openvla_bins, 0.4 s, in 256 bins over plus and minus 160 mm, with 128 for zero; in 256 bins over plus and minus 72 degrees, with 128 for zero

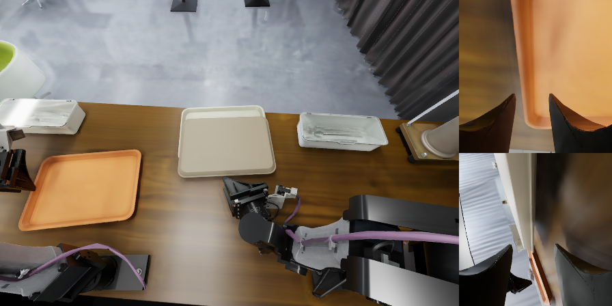R -3 93 529, -33 -65 69, 4 72 69, 46. L -575 94 510, -1 30 95, 100 -9 4, 36. Camera 552, 0 -46 -89

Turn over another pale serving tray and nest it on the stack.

124 105 143 128 128 128 135 128 127 128 128 128 129 105
